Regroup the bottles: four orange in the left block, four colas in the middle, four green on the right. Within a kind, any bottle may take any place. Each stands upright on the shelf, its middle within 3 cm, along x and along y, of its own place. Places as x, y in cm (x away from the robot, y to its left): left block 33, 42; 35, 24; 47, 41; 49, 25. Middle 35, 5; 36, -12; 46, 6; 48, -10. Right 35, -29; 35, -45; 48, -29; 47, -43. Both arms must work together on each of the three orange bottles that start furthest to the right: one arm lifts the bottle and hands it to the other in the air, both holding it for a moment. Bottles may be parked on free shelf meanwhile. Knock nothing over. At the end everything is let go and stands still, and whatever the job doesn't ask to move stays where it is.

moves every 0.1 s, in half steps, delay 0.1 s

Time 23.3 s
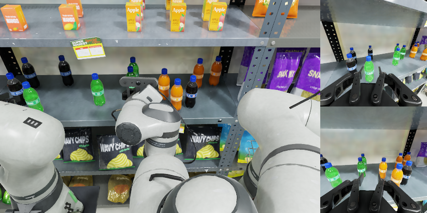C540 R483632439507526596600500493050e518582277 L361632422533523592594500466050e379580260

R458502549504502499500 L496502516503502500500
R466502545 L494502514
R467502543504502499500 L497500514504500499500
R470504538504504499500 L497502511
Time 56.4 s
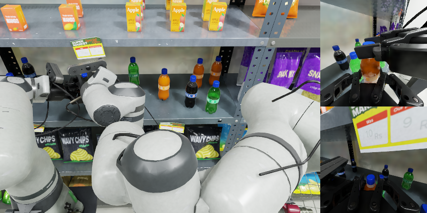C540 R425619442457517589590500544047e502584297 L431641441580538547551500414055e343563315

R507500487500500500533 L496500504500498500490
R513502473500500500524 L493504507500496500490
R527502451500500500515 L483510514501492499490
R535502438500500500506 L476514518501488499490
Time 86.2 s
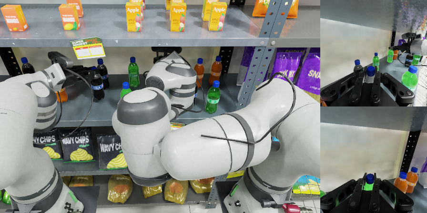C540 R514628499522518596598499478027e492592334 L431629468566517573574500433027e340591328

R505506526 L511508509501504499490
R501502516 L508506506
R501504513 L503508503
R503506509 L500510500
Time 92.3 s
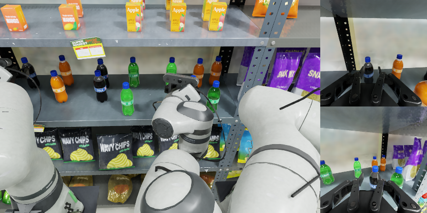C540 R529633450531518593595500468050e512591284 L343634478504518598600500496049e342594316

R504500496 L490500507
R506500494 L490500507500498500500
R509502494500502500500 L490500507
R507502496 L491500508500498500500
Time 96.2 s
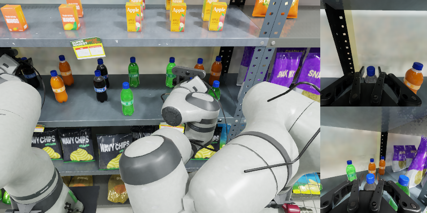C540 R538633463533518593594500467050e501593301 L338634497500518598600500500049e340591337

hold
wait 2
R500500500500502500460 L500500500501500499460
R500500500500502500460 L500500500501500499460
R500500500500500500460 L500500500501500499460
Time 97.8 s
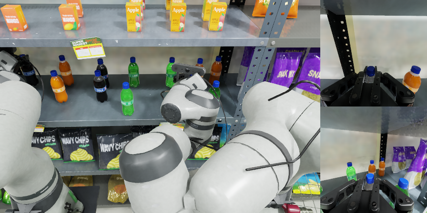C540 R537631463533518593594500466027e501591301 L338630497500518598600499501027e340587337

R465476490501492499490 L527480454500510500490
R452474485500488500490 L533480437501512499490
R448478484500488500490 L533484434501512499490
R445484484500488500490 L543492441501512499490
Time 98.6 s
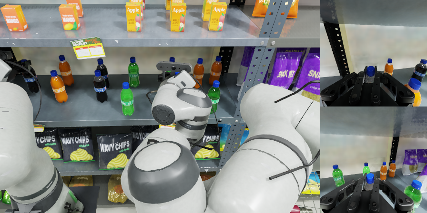C540 R519625458519517597598499481027e505586293 L351625477513518598599500487027e341585314

R444496485500488500490 L543498444500510500490e521512435
R442496487501488501490 L545496445500512500490
R444498485501488501490 L547494445501514499490
R448500487500488500490 L545492445503514500490
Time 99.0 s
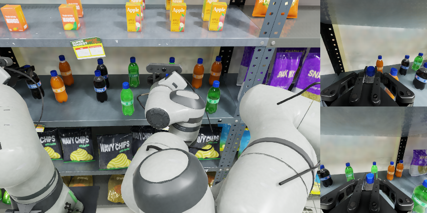C540 R505625455509518598600500490027e508586289 L361626464522518596598499478027e346587299

R452500488500490500490 L546496447501514501490
R458502491500492500490 L544496454500512500490
R459504492501492499490 L543494458501512499490e539530445
R465504492503492500490 L537496464503512500490e539534451
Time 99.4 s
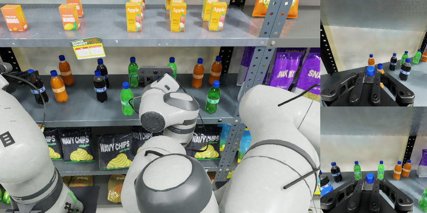C540 R496626452502518598600499498027e509587287 L371625453531518593595500469027e352590286

R468504490501492501490e501504499 L533498465501512499490
R472506491501494501490e499498501 L529498469501510499490
R472506494500496500490 L530494473500510500490
R475510497500496500490 L524496479500508500490
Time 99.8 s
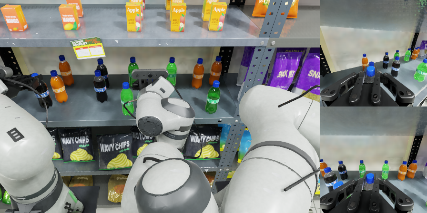C540 R489627450497517599600499503027e509589287 L378625446538518591592499461027e359594278

R479506495 L523496480501508499490
R484506496500496500490 L521496482503506500490
R483510494 L519496482503506500490e514494483
R489510497500496500490 L516496485e510484487
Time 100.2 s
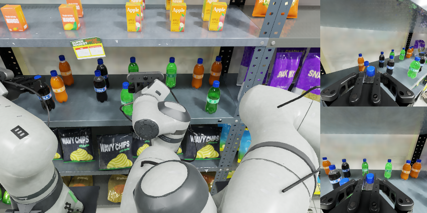C540 R485630449495517598600499505027e509590287 L382625442543517589590500457027e363595274

R492510500 L516496487500504500490
R496506501 L509496494
R499504501 L506496494501504499490
R497506500 L507498493
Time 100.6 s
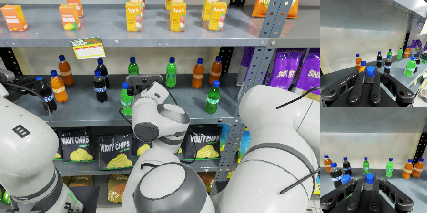C540 R484632449493518598600499507027e509592287 L385624440545518588589500455027e365593272

R497506500 L506496494e503492494
R499506501 L507496493501502499490e501486496
R500504500 L511496492500504500490
L507496496
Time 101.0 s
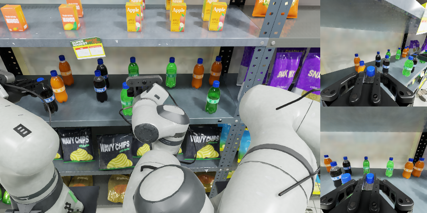C540 R484634449493517598600499507027e510593287 L387625438547517587588500453027e366592270

L501496499
hold
hold
hold
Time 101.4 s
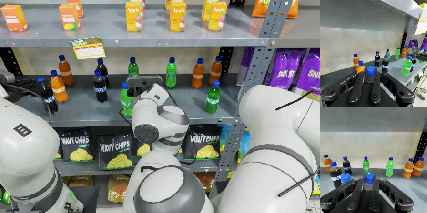C540 R484634449493517598600499507027e510594287 L387624438547518586588500452027e366591270

hold
hold
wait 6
R500502500500500500524 L507500502
R500502500500500500524 L513498504
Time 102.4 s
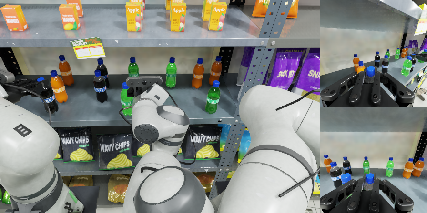C540 R484634449493517598600499507027e510594287 L387624438547517586588500452027e366591270

R500502500500500500524 L524498507500502500490
R501502501500500500515 L530502510
R504500501500502500507 L535504510500502500490
R503488503 L535504510
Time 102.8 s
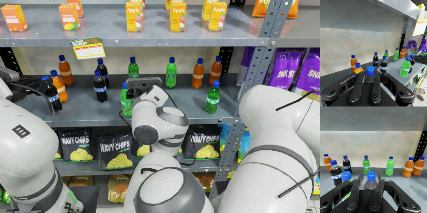C540 R484635449493518598600499507051e510594287 L392623439549517586587500450027e363590272

R503492489 L534504509499502501490e474482525
R502498473 L531504509e474480525
R506500446 L534506509499502501490
R512498429 L534504509
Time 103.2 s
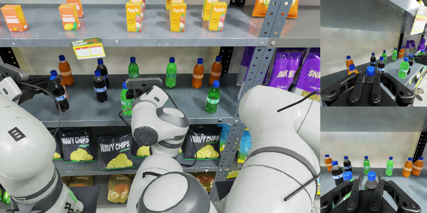C540 R484634446494517598600499507050e513594284 L399624441550517585586500449027e359588277

R512496441 L525506506
R513496465 L516504504500500500490
R514498489 L510504502
R521500496500504503500 L510506502
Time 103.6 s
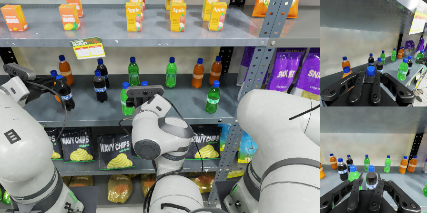C540 R485634435494517598600499507050e524595273 L403624443551516584586500448027e356588281

R524498490 L511506503
R544498496500506500500 L517508506499502501490
R561498508500508500500 L518510504
R569500525500510500500 L517512506
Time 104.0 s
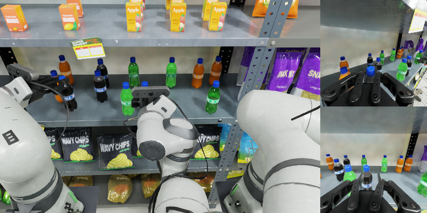C540 R493634435497517599600499503050e525595273 L406625443552517584585499447027e354588283

R560500533499510501500 L516512504
R557500542499510501500 L517512503
R555500545500510500500 L513510502
R552500547500510500500 L510512502
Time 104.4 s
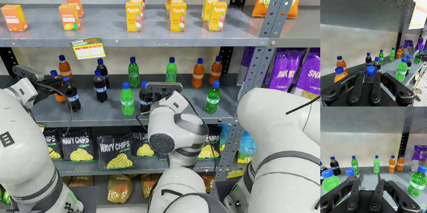C540 R506634442505517598600500495050e519593278 L409627444552517583585499447027e352588287

R549500547500510500500 L510512502
R543500550500510500500 L507514502500502500490
R543500553499510501500 L506514503
R540500556499510501500e447484577 L501514501
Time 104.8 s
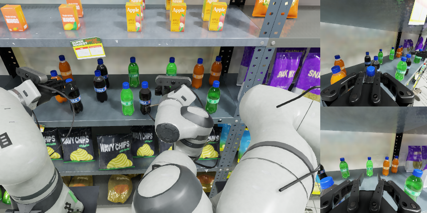C540 R517634452513517598599500487050e509592289 L411629445553517583584499446027e351589289

R542500557500510500500 L503512500
R542500557500510500500 L504510499
R540500556500510500500e464494575 L501510501
R538498553500510500500 L500512500
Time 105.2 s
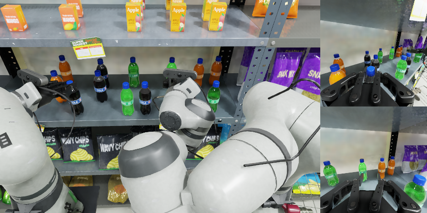C540 R526634463521517596598500479050e500591304 L411632445553517583584499446027e351591289

R535500553500510500500 L500510500
R531500548500508500500 L501508501
R531498543500508500500 L503506500
R526498539500506500500 L501506501
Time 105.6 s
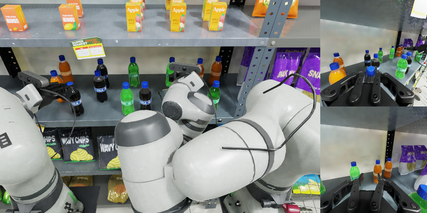C540 R534634473528517595596500472050e495591316 L411633445553517583584499446027e351592289

R522500537500506500500
R521500533500506500500
R518500530
R517498526499504499500
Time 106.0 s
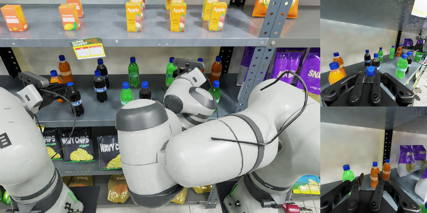C540 R539634480532517593595500468050e493591325 L411634445553517583584499446027e351593289

R515498524500504500500
R512498521
R511500520500504500500
R508500511
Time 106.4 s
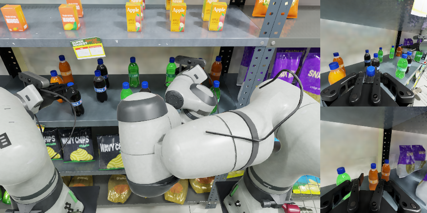C540 R542634484534517592594500465050e493591330 L411634445553517583584499446027e351593289

R506498511
R504500510
R507498510
R507498513500502500500
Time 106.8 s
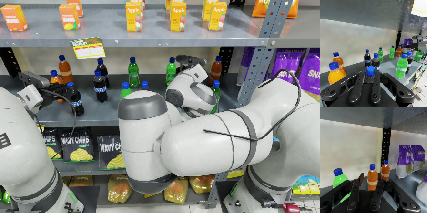C540 R543634486535517592593500464050e493592332 L411634445553517583584499446027e351593290

R507498513
R504500510
R506500509
R504498507500502500500
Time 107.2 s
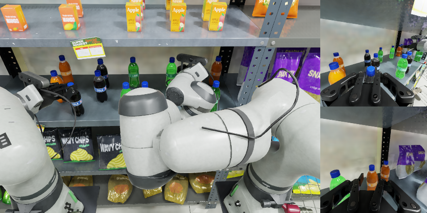C540 R545634488536518591593500463050e492592334 L411634445553517583584499446027e351593290

R501498507
R499498504e500494508
hold
hold
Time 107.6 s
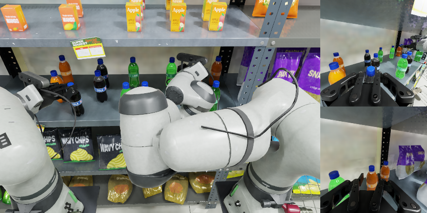C540 R545634488537518591593500462050e492592335 L411634445553517583584499446027e351593290

hold
hold
hold
hold
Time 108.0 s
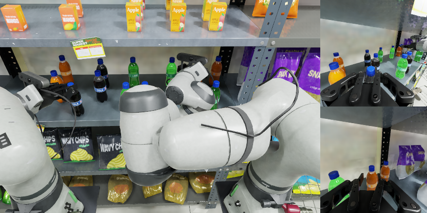C540 R545634489537518591593500462050e492591336 L411634445553517583584499446027e351593290

hold
R504500507 L500500500500500500523
R505500514 L500498500500500500523
R510500524 L500500500501500501523
R510502527 L499500499500500500515
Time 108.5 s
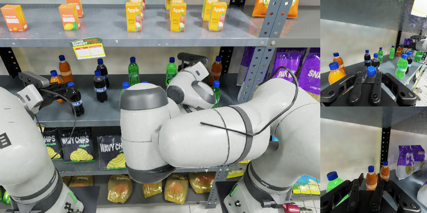C540 R546634490537518591592500462050e492591338 L411634445553517583584499446039e351593289

R508502526 L499502499500500500506
R505500523
R504500521 L494502489
R505500520 L488502479
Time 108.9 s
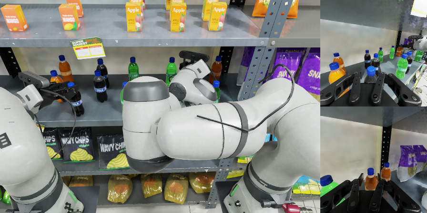C540 R548634494537518591593500462050e492590344 L411634445553517583584500446049e352593288

R505500520 L482500470
R505500520 L483498466
R505500517 L485498470
R504502516 L486500474
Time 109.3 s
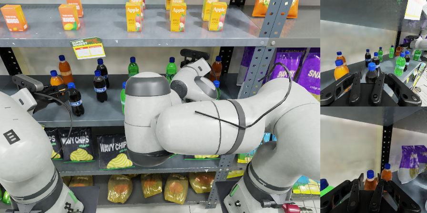C540 R549634498537518591592500462050e493590348 L408634439553516583584499446049e357593280

R503500514 L489500477
R501500513 L490500479
R501500510 L495500486
R503500509 L494500489
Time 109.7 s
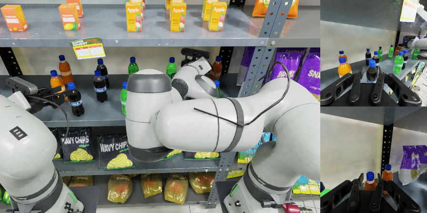C540 R550634500537518591593500462050e493590350 L405634435553517583584499446049e363593273

R501500510 L496500490
R500500508 L494500489
R501502510 L493500487
R501502510 L495500486
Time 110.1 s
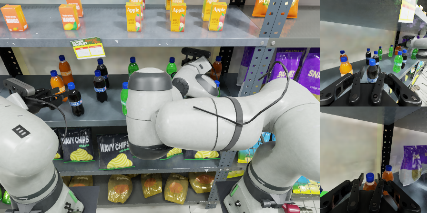C540 R551634501537518591593500462050e494590352 L404634434553517583584500446049e366593271

R503500511 L495500486
R500500508e503494514 L497500491
Re501494510 L501498496
hold
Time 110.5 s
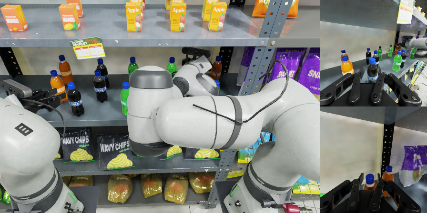C540 R551634503537518591593500462050e494590354 L403634431553517583584500446049e369592267

hold
hold
hold
R501500501500500497460 L500500500499500501538
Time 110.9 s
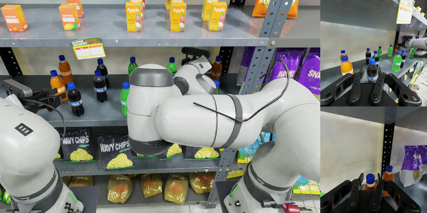C540 R551634503537518591593500462050e494589354 L403634431553517583584500446049e369592267

R501500501501500499460 L500500500500500500538
R500500500500500500460 L499500501500500500536
R499500499500500500463 L499500501500500500526
R499498499500500500472 L499500501500500500517
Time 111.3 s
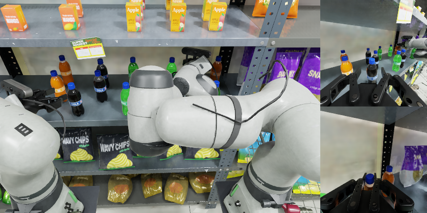C540 R551634503537517591593500462028e494590354 L403634431553517583584500446070e369592268

R500498500500500500473 L500500500500500500508
R500498500500500500473
R500498500
R500484497
R499470496
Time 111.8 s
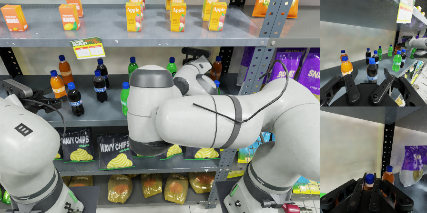C540 R551634503537517591593500462027e494589354 L403634431553517583584500446087e369592268

R489464480500496500490
R479468467500494500490
R472478449499492499490
R468482439499490499490
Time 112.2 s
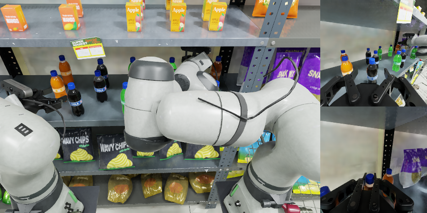C540 R548628499535518592594500465027e493582350 L403634431553517583584500446087e369592268

R464488435500490500490 Le494490503
R468490436501490499490e497490433 Le494490503
R467494440501490499490
R464496440501490501490
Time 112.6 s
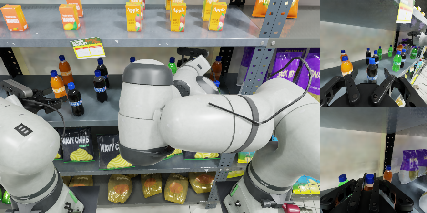C540 R541626486528518594596499472027e492578338 L403634431553517583584500446087e368591268

R465496439501490501490
R464496440500490500490e508508422
R463496439501490499490e512514415
R465496439501490499490
